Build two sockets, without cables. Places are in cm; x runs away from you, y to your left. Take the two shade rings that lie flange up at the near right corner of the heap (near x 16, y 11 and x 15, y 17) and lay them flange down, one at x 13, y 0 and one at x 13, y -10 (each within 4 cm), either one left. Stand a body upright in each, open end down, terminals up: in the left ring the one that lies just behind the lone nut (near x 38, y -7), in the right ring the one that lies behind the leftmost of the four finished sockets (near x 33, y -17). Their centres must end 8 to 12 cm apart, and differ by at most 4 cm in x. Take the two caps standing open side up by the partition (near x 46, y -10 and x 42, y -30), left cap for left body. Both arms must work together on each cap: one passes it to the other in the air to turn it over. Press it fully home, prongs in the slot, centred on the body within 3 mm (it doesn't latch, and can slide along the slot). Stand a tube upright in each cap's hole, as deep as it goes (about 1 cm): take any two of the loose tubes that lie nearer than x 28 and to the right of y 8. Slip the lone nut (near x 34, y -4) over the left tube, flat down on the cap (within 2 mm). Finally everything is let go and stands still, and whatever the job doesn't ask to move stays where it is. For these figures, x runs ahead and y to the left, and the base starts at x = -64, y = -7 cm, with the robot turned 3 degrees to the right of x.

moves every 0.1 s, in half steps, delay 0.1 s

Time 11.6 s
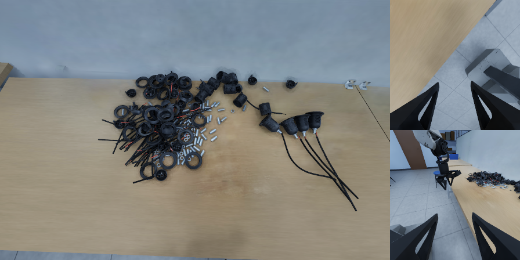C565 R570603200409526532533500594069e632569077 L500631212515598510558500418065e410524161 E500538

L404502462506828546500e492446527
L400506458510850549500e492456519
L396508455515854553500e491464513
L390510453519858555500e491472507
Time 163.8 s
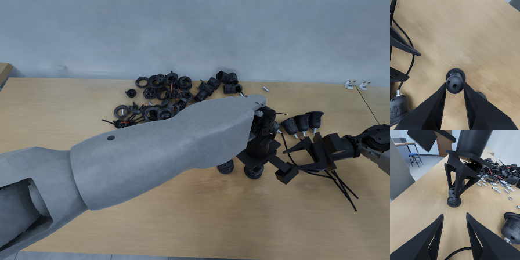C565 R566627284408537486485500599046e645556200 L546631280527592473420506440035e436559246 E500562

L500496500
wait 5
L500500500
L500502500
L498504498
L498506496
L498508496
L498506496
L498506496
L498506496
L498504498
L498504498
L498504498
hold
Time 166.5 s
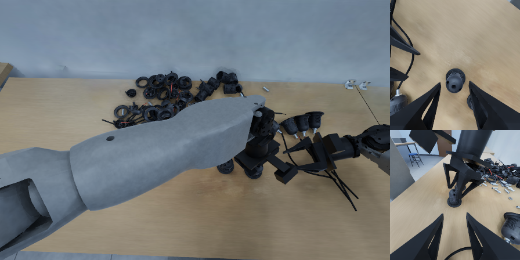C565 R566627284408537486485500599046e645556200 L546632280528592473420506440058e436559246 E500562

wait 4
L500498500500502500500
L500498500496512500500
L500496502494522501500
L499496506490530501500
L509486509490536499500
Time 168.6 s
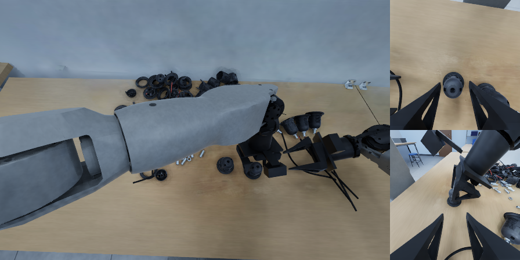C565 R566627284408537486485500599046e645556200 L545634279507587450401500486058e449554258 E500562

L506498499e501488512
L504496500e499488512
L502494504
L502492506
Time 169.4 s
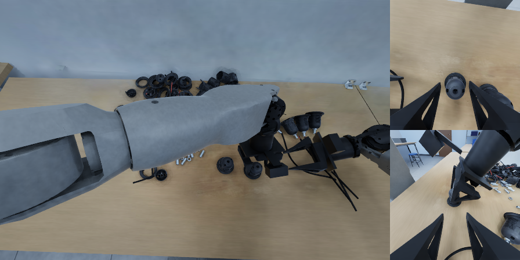C565 R566627284408537486485500599046e645556200 L546634279508586450401501485058e449553260 E500562

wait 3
L500490502
L500480502
R500496502 L499460506
R500494502 L499442508
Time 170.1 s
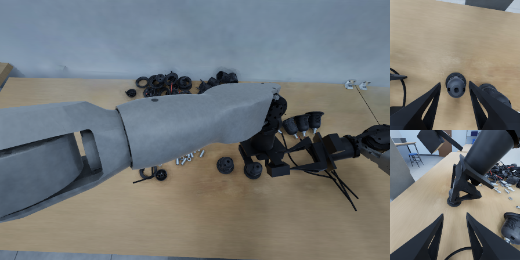C565 R566627284408537486485500599046e645556200 L546632279508586450401501485058e449552260 E500562

R497478510 L489444517508508497500
R494462519 L482456522512514497500e472462528
R492450529500500498481 L474478522518522495463e470462527
R491440539502500498481 L468492531523528492463
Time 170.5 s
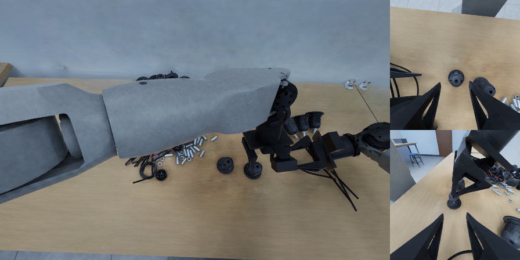C565 R564624284409538486485501599041e645556200 L545623281507588453400503492051e445548264 E500562

R482456554505496490490 L465496535527530492477
R475476562508492479500 L464498529525530492500
R466494571510490473500 L466500521521530492500
R456504570510490473500 L468500521519526492500
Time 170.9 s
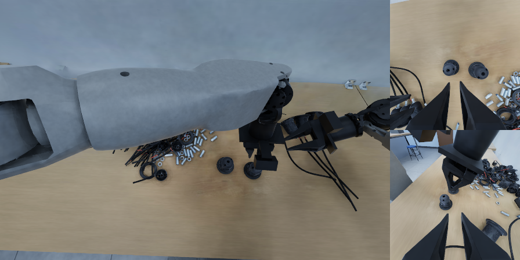C565 R562618294414548484482499598026e644554208 L540622286505594467401510513020e439543266 E500562

R461504558508492481500 L475500518516520495500
R465504557508492479500 L475498518516520497500
R465510561508492473500 L475500518518524494500
R470508555508492477500 L477498516516520495500
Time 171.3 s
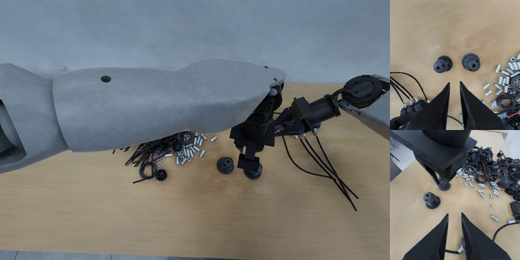C565 R555621305425563482475498597026e637555220 L536622290505597478405512530020e434541265 E500562

R461500561508492481500 L473500518516520495500
R463508563508490475500 L471500518520524494500e468474503
R467506557508492477500 L475500514516520497500e472472506
R461500560508492479500e443496557 L474496520516520497500
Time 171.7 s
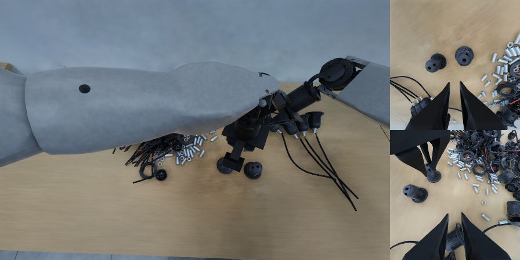C565 R550625316438576481469498595026e629554231 L532623292507599488411512545020e429538265 E500562

R461506564510490475500e433492562 L478492528519524492500
R464510553506492479500 L476496520516520495500
R458504554506492479500 L471498517516520495500
R461508562508490475500 L471500517520524494500e466472499
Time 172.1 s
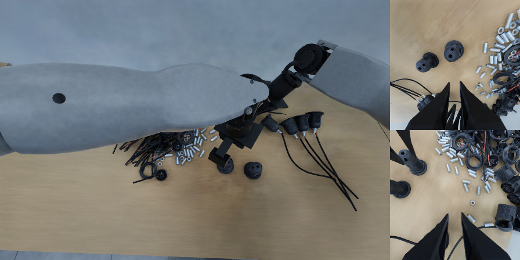C565 R544628326453586482463499593026e618553242 L528622297511599498419510558020e424535264 E500562

R467504555508492479500 L473500514516520497500e472472502
R460502544507494485500 L463508533516520497500
R459514534507494485500 L458518550519524492500
R473522516503498488500 L448530549518520496500
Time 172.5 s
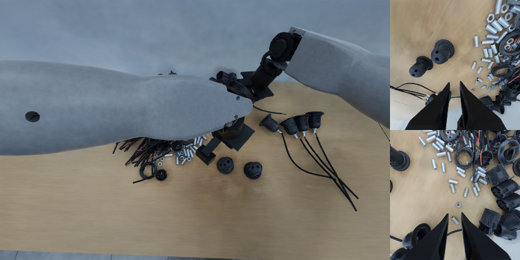C565 R538630335466593485457499590026e607550251 L524624300518598506431508572020e419531264 E500562

R474514500 L447538541512512501500
R484510495 L465528531510508499500e489506485
R492510497 L476522524508508499500e490512481
R498506498 L487512513
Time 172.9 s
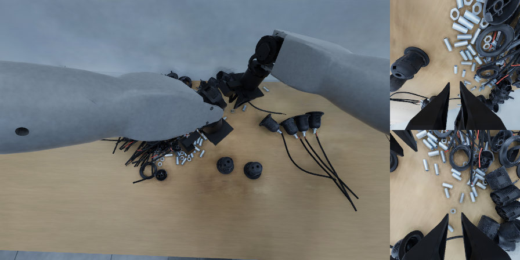C565 R533633336469594485457500590026e601550254 L515630309520597514437502578020e415529262 E500562

R500504498 L491522493
R496502498 L497522488500502500500
R494504499 L497522492
R496504498 L497518492502504500500e500520480
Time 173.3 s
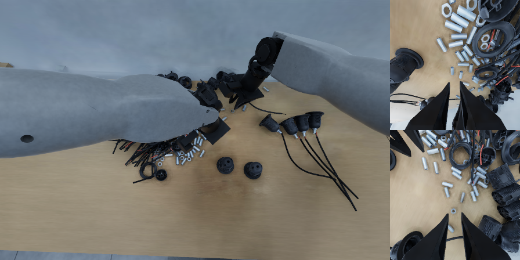C565 R533634336470594485457500590026e600550254 L514632309520597515438501579020e414531261 E500562

R496502498 L498512496e498520480
L499514486
L498518480
L501512490
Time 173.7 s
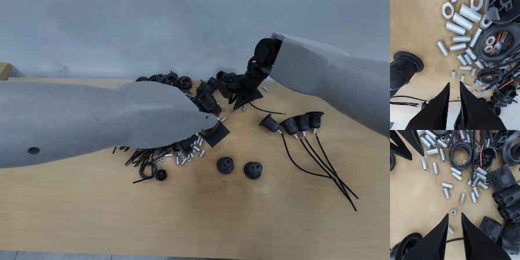C565 R533635336470594485457500590026e600550254 L515635308522597515439501579020e414534258 E500562

L501510492
L501506494
L500504496
hold
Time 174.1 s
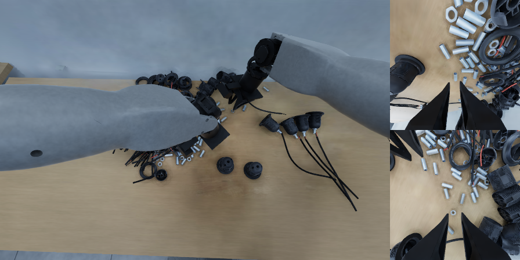C565 R533635336470594485457500590026e600550254 L515636307521597514439502579020e415534258 E500562

hold
hold
hold
hold
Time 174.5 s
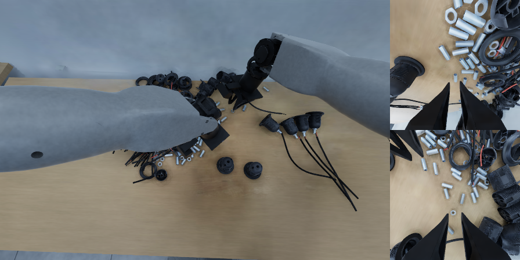C565 R533635336470594485457500590026e599550254 L514636307521597515439501580020e415535258 E500562

hold
R502504498500494500500 L502502502
R504508498500488500500 L502506504
R504512500500486500500 L504512504500498500500
R502512502500488500500 L504516502
R502508504500490500500 L504516500
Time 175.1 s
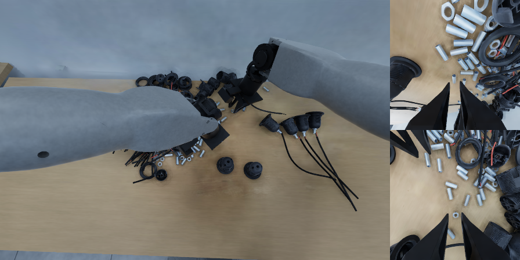C565 R534638334471594482450501587026e598550254 L515638308520597515439500579020e416536258 E500562

R500504504500492500500 L504510502e505514490
R500506504 L504510500e505514490
R500508504 L501514494
R500506502500498500500 L499512492
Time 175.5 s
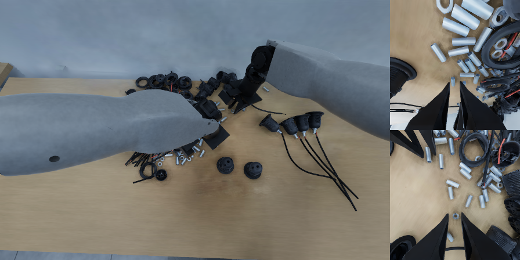C565 R534641335472594481447501585026e596550255 L515641308520597516438500579020e417538257 E500562

L500504498
L502502500
R500496504
R500496504
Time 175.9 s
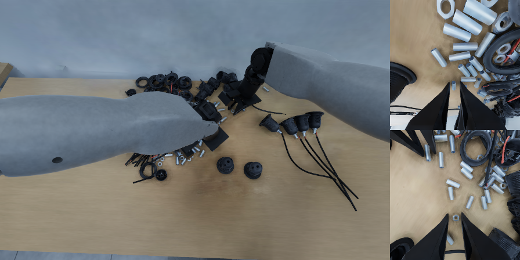C565 R534642334472594481446501584026e595550255 L515642308520597516439500579020e418538257 E500562

R500496502
R500496502
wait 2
R498500500
R500502502
R500504502
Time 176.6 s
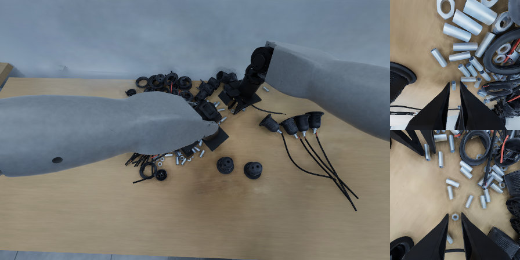C565 R534642335472594481446501584026e595550255 L515642308520597516439500579020e418538257 E500562

R500506502
R500504500
hold
R500502500500500500481 L502500500500498498480
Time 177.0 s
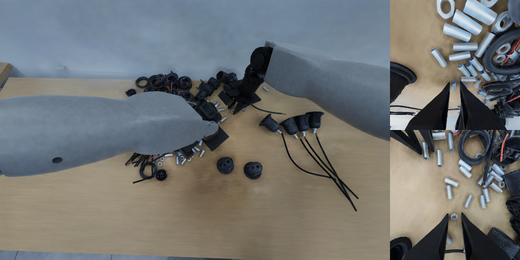C565 R534642335472594481446501584026e594550256 L515642308520597516439500579020e418538257 E500562

R500502500500500500481 L502500500500498498480
R498502500502502502490 L503500494498500500493
R498502500502500500495 L501500494498500500494
R502502498500500500495 L502500496500500500494
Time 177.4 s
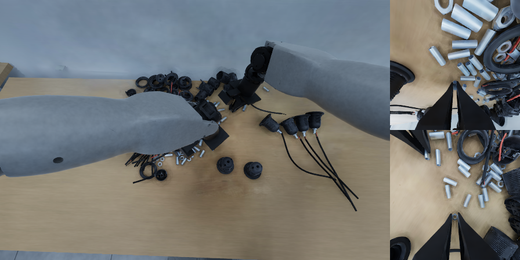C565 R534642336471594481446500584012e593549256 L515642309521596516438500579007e418539257 E500562

R502502496500500500495
R502484498 L498484498496496500494
R500468498 L498468498494494500494
R504436500 L498430498488488499494
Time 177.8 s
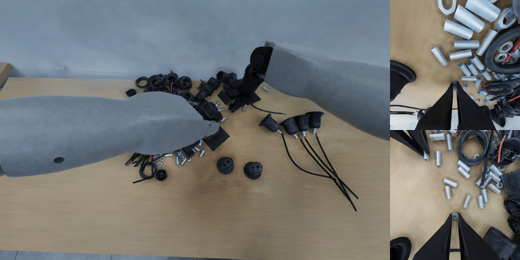C565 R533642336471594482446500584012e594550256 L515642308520597516438500578007e418539257 E500562

R506410501 L499394506486482497494
R507422507 L495396510486480499494
R509446511 L495410510488482499494e480452524
R506472503 L498438500488486499494e487448533
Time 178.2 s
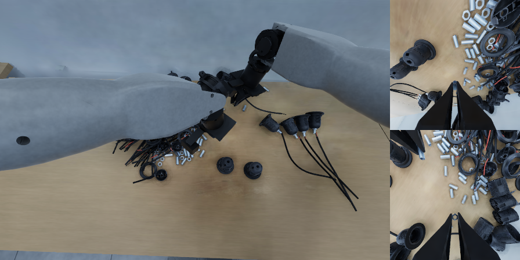C565 R533628335472594482445500584012e602548255 L516625307520598507429510570007e414536257 E500562

R502486498 L502452500484482501494e497456532
R502496496 L511456511482474500494
R511496483496500504490 L519472508480470498494
R519494468495502506490 L518488499478470498494e516484523
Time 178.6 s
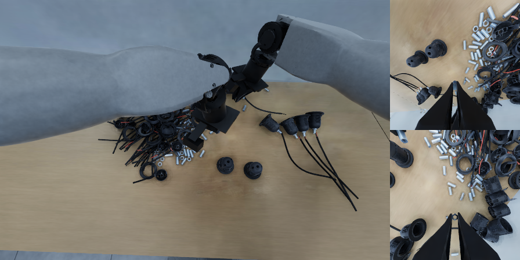C565 R533625336471594482445499584012e604547255 L517617305520598496420518556007e414530261 E500562

R534496449491502509490 L519498486478476498494e516482525
R543498438491502513490 L515494493482480500494
R547498434491502513490 L515482513488480499494
R548498430491502513490 L515484511488480499494
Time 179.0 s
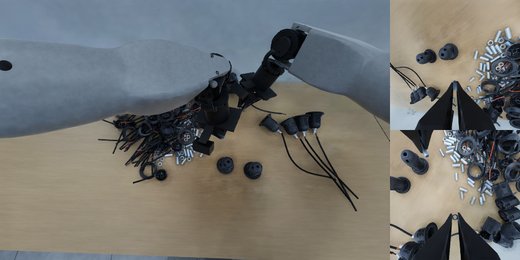C565 R538624326464591477446500584012e613550249 L520618301522596483412527538007e416529264 E500562

R544496430489502513490 L514492499486482499494
R542496430489502515490 L514494497484482499494
R532498453495502508490e536510455 L510494499490486499494
R532498451495502508490 L508494501490486499494
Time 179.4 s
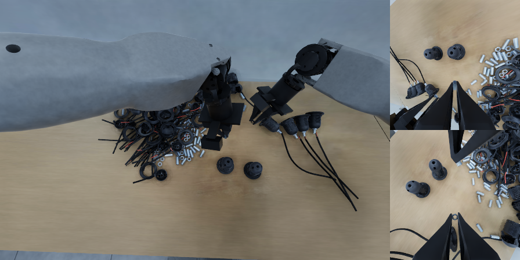C565 R545623313455585472447500585012e625552238 L522617300525594476408531524007e418529265 E500562

R531494441491500513490 L510492499486484499494
R534490431489500515490 L512492499484482499494
R536500451493502509490 L510494501490488501494
R536500453495502508490 L512494499490486501494
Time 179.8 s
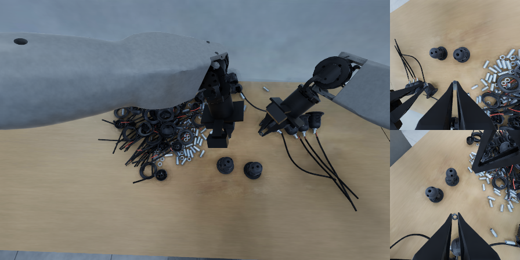C565 R550622302448579468448500585012e633553229 L524617299528591470406533511007e419530265 E500562

R535494443493502511490 L514492495486482499494
R533488437491502515490 L513494493484480497494
R535496445493502511490 L514494495480476500494
R530500455495500506490 L517496493476472500494
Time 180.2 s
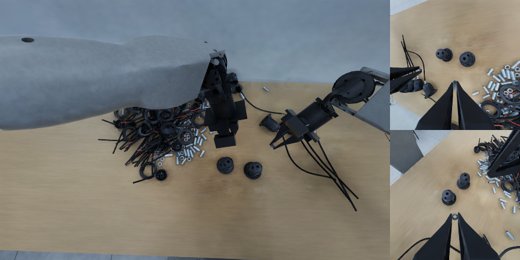C565 R556620291441573465449500586012e640552220 L526616297533587464406534495007e420531265 E500562

R516498477 L521494490474470498494e507520489
R505496494 L521494488474470498494e505520486
R500494504 L519498484474470498494
R498492504 L515500485474472500494
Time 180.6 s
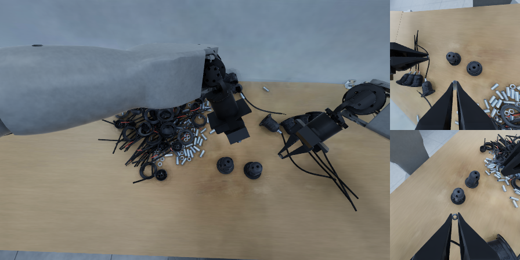C565 R560622286440571463449502586012e644552216 L531615295543579457410532469007e421534264 E500562

R498492504 L517498487474472500494
R498494504 L519494490474470498494
R498494504 L521492490474470498494
R500496502 L517496489474472498494
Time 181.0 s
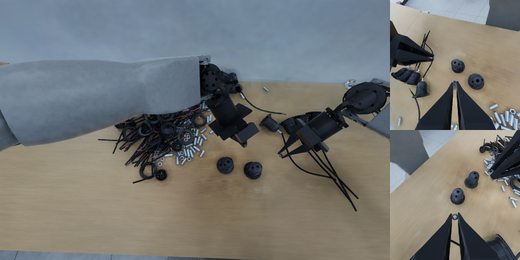C565 R560622286440571463449501586012e644552216 L534616292553570452419524446007e422537261 E500562

L517496487474472498494
L517496489472470500494
L517496489472470500494
L517496489474470498494e495524470
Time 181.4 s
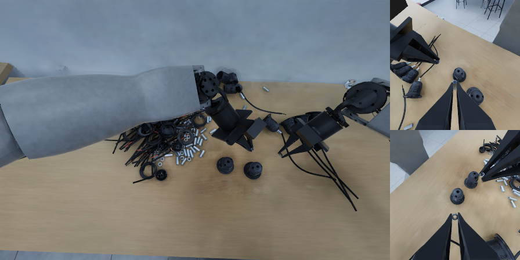C565 R560621287440571464449501586012e644551216 L538615289563561451432512427007e422541258 E500562

L517502487480476498494e497524470
L516510481482480500494
L512518479490490501494
L511514485
